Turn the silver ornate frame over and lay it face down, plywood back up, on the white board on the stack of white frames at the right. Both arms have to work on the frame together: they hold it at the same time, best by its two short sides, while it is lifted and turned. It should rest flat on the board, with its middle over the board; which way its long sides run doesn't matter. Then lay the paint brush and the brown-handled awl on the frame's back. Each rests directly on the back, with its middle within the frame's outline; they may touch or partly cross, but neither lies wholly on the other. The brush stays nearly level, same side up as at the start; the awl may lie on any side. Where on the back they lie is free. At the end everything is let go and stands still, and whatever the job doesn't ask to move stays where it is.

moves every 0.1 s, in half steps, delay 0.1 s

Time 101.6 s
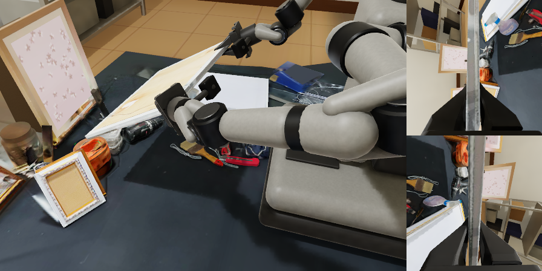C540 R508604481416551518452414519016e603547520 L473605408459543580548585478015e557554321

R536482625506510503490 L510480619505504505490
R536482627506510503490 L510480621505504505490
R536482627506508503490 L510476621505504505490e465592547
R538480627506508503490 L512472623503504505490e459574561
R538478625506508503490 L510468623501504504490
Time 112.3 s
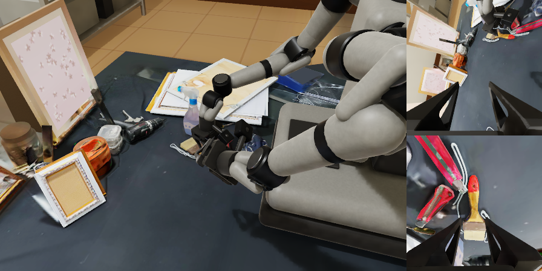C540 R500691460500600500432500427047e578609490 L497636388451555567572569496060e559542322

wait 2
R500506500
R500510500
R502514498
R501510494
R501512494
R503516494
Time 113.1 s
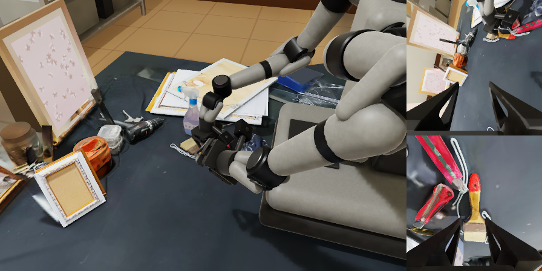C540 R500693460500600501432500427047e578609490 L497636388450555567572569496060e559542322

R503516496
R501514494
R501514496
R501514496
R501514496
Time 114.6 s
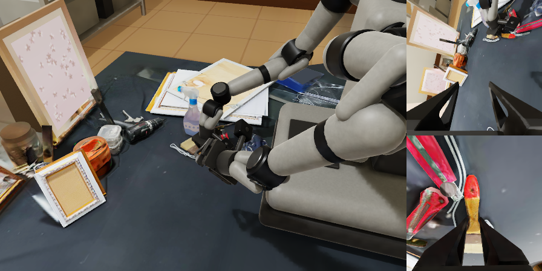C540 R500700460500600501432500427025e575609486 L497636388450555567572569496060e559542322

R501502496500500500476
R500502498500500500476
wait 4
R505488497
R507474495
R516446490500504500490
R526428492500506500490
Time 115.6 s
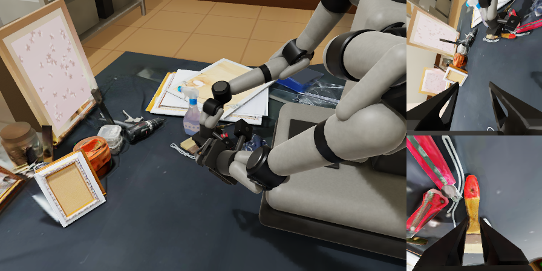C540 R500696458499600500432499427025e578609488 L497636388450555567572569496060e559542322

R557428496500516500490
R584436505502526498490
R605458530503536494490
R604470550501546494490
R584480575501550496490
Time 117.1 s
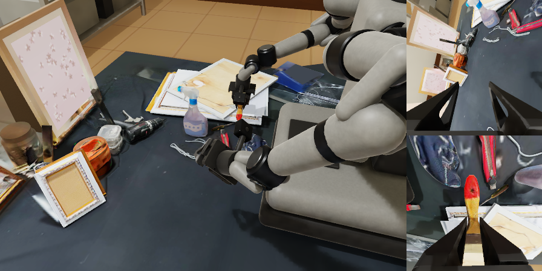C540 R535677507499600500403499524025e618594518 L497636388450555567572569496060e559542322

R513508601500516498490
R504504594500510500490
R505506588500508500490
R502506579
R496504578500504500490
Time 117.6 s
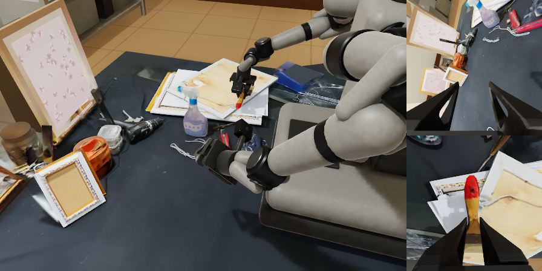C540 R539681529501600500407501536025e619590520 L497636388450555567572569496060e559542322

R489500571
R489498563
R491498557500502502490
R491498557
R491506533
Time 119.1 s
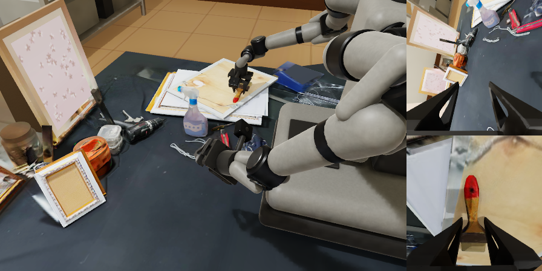C540 R538688551500600500408500539043e613596518 L497636388450555567572569496060e559542322

R496496499
R496496499
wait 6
R502490500
R500480500
R504462501
R505448505
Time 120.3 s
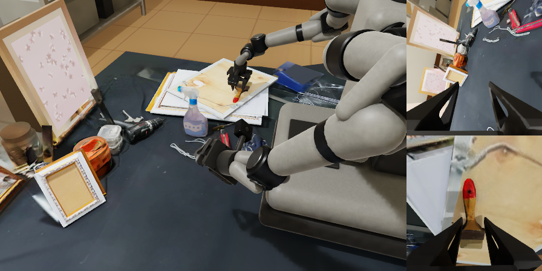C540 R537684551499600499408499538043e613594519 L497636388450555567572569496060e559542322

R504458501505490497500
R507482493507480497500
R506492473505462495494
R502490462507448495494
R497484463509444497492
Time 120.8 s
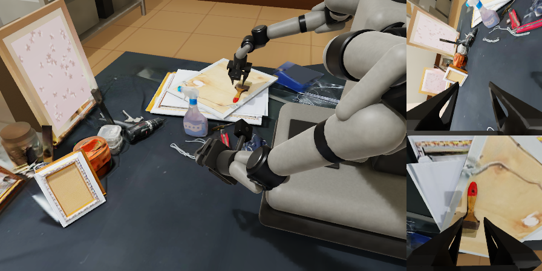C540 R536676547500600502402499521039e616587522 L497636388450555567572569496060e559542322

R495480463509442497500
R490482460510440498495
R486486457510440498500
R485492453508440499500
R483492451508440499500
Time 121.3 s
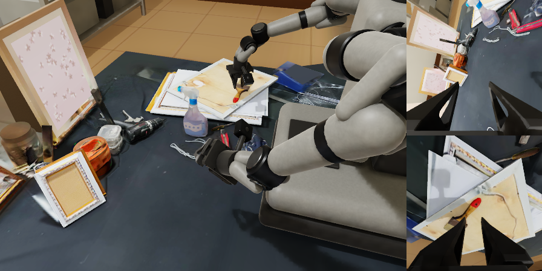C540 R535672536500600510405503469031e616583523 L497636388450555567572569496060e559542322

R480494444508438499500
R478496442508438499500
R476498444508438499500
R476500444506440499500
R474500444506442499500
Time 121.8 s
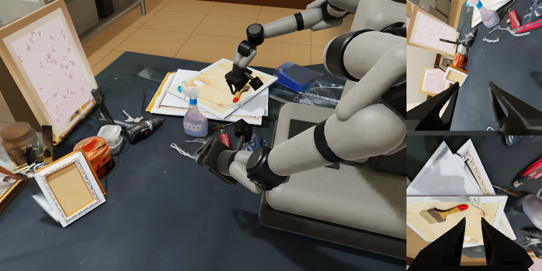C540 R531671524495599516435509425031e612585522 L497636388450555567572569496060e559542322

R474500444506442499500
R472500441506442499500
R472502443506442499500
R470504443506444501500
R468508441506446501500
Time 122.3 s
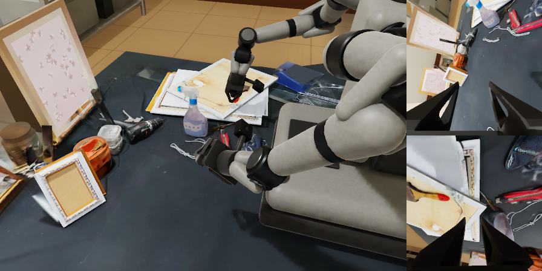C540 R526672512489598518475515404031e605590519 L497636388450555567572569496060e559542322

R463516440506448499500
R457520439504450499500
R449536450502462498500
R448548466504470499500e428486471
R460552486504484501500e438480479
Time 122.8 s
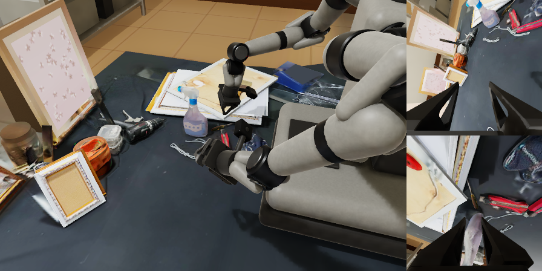C540 R517679497482597516521519404031e594596512 L497636388450555567572569496060e559542322

R467544501502494502500
R478522513
R493508503
R497502495
R497502495
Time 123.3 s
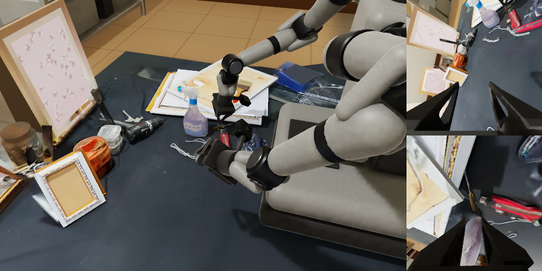C540 R512686498482597516525521405031e586595508 L497636388450555567572569496060e559542322

R499502496
hold
hold
R498506502500500500495
R496510501498500500495
R495514503
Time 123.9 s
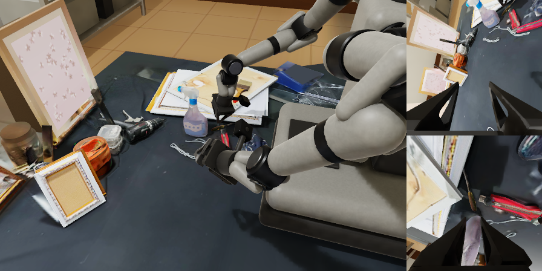C540 R511687497481597515526520405027e585594508 L497636388450555567572569496060e559542322

R493512505e476476496
R493506503498500500500e476468500
R489500506
R484502510
R491510503
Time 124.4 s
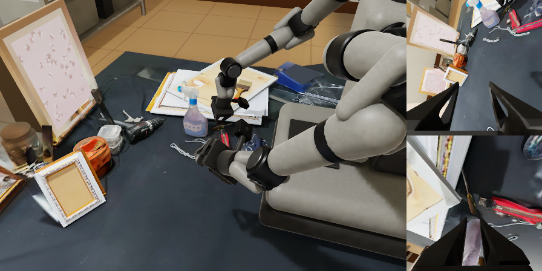C540 R511689498482597514526519405026e581591507 L497636388450555567572569496060e559542322

R494512501498502500500e477480491
R495512503e473474490
R493506507
R483502504
R490508500
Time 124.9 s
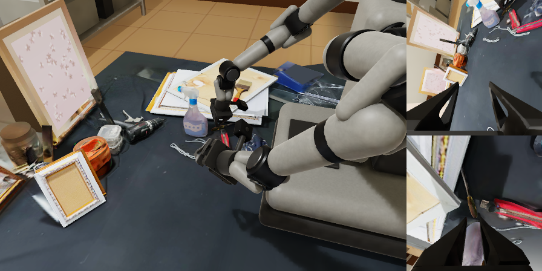C540 R510693498483597514526518405026e577589505 L497636388450555567572569496060e559542322

R495512503e480486487
R495512505e476480486
R495506503
R486502500
R492508499
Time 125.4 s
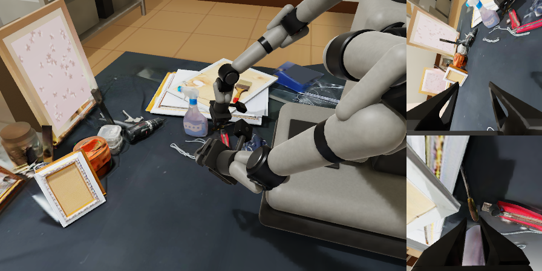C540 R509696499482597514526518405026e574587502 L497636388450555567572569496060e559542322

R497512504e478490483
R497508504e476484482
R496506501
R484502500
R490506499
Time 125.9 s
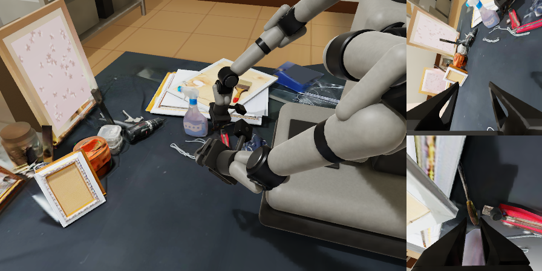C540 R509698499483597514526518405026e570586499 L497636388450555567572569496060e559542322

R498510502e483494481
R498508502e481490479
R500506498
R488496496496502501474
R494498499498502502474
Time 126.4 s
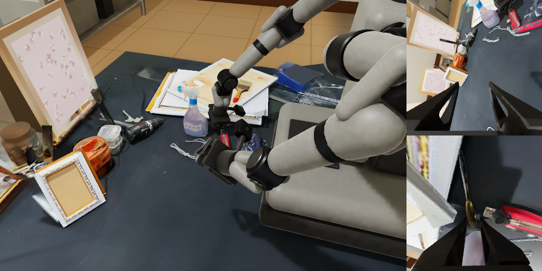C540 R509700500483597514526519405026e568586495 L497636388450555567572569496060e559542322

R498500502500502500484
R500500502500502500485
R500500502500502500485
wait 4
R502490498
R503480496
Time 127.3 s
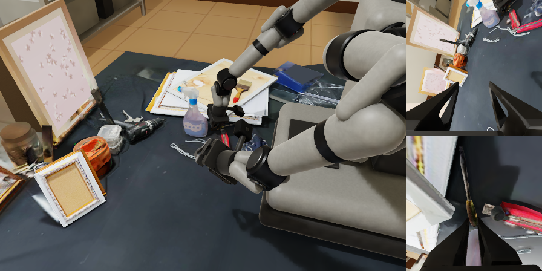C540 R507700499482598513525517405016e568585496 L497636388450555567572569496060e559542322

R507456493500502500490
R513438494500504500490
R520422503498514500490
R525416512498524502490
R524434532498538502490
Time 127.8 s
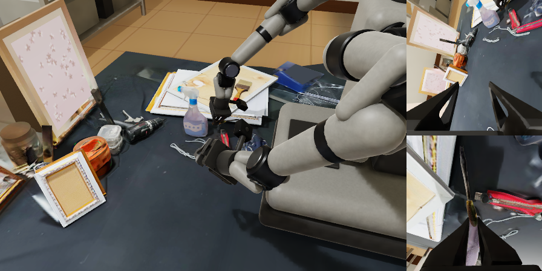C540 R509687495482598511518514403016e572577504 L497636388450555567572569496060e559542322

R521456546496546501490
R518474555496550501490
R517482551493552503490
R509488550491554505490
R511494550491554503490
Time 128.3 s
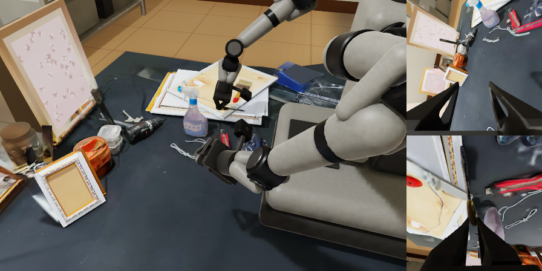C540 R513677505485598514481511402016e580569512 L497636388450555567572569496060e559542322

R514500555492554501490
R513500559491556503490
R511502564493558503490
R511504564494558501490
R505508561492556501490
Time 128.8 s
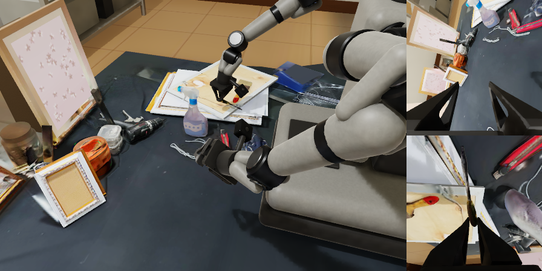C540 R514676517488598512438502422016e585569515 L497636388450555567572569496060e559542322

R503510561491554503490
R496518564493550503490
R490526565494548501490
R481536560494540501490
R471540542492530501490
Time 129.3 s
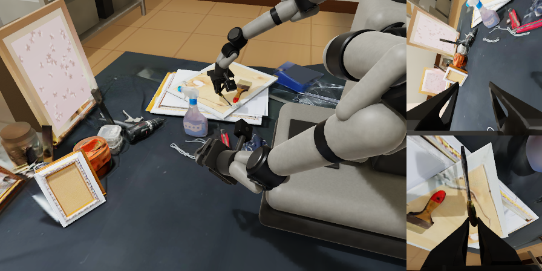C540 R512678538490599512407495462016e584574515 L497636388450555567572569496060e559542322

R482540511494512499490
R494540485
R499534478e494526487
R500526488e495522491
R503516496
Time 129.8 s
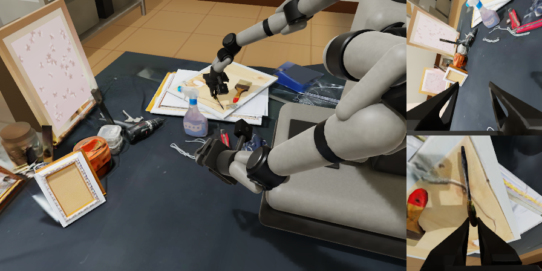C540 R508685541491599510404494472016e576582508 L497636388450555567572569496060e559542322

R503514496
R497508491498498500516
R499506492498498500516
R501504494500498500514
R503504496
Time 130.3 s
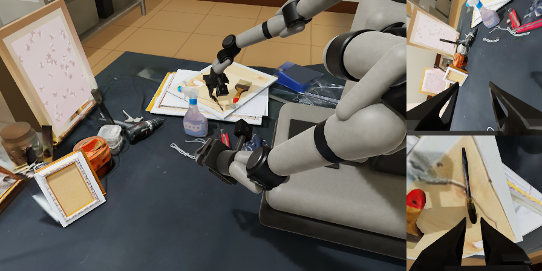C540 R508687542492599510404495472028e575584507 L497636388450555567572569496060e559542322

R502502498
hold
hold
hold
hold
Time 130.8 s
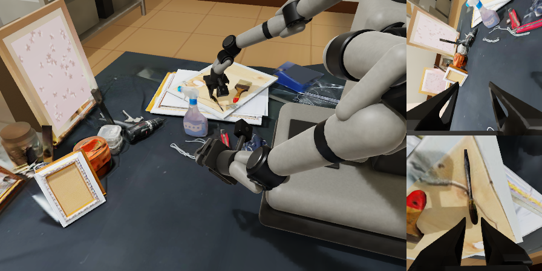C540 R509687541492599510404495471030e576583508 L497635388450555567572569496060e559542322

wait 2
R500490500
R500482498
R502460502
R497434510
R515408508
R535396507
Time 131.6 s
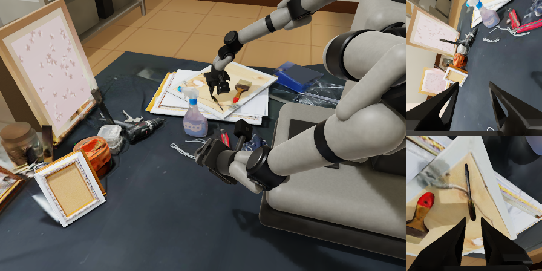C540 R509680538491599508405494470030e581577512 L497635388450555567572569496060e559542322

R547392509
R547390513
R535410509
R525430506
R513464508
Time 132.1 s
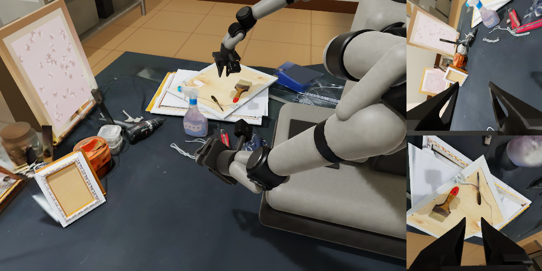C540 R518657537491599509405494470030e596558520 L497635388450555567572569496060e559542322

R508488503
hold
hold
hold
hold
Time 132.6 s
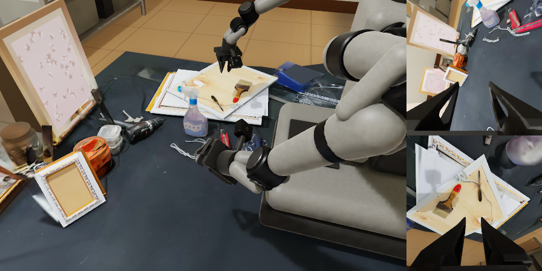C540 R519653537491599510405494471030e598555521 L497635388450555567572569496060e559542322

hold
hold
hold
hold
hold
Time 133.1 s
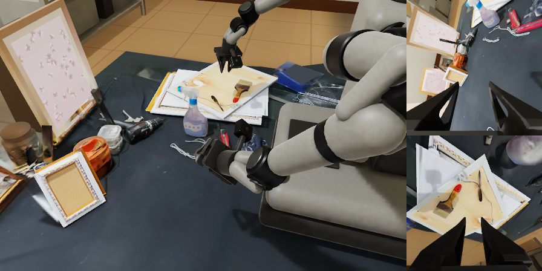C540 R520653537491599510405494471030e598555521 L497635388450555567572569496060e559542322

hold
hold
hold
hold
hold
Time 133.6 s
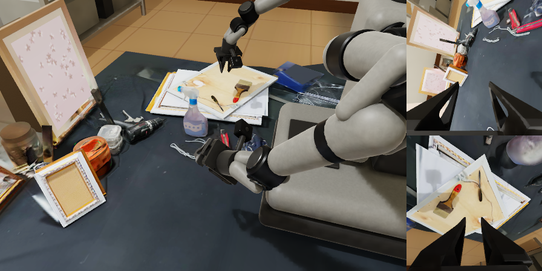C540 R520653537491599510405494471030e598555521 L497635388450555567572569496060e559542322

hold
hold
hold
hold
hold
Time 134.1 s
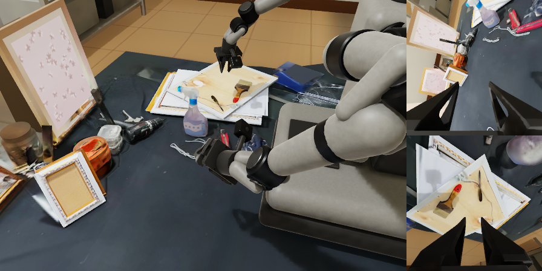C540 R520653537491599510405494471030e598555521 L497635388450555567572569496060e559542322

done
